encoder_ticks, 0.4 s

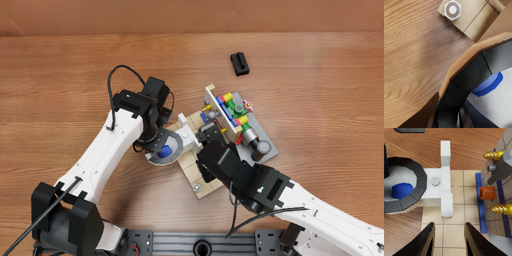R joints 55 68 50 -30 17 19, 233 -4 186, 60 34 -72, 49 -87 0, 32. L joints -20 92 75 -73 0 3, 260 149 140, -1 2 -100, -42 -91 -1, 19. Camera 25 33 888, 36 0 -93, 0 -100 0
2671,2826,2617,1701,2242,2268,32,1820,3100,2897,1217,2043,2085,19

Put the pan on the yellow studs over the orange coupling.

2682,2804,2631,1680,2252,2275,33,1819,3095,2899,1220,2045,2086,0
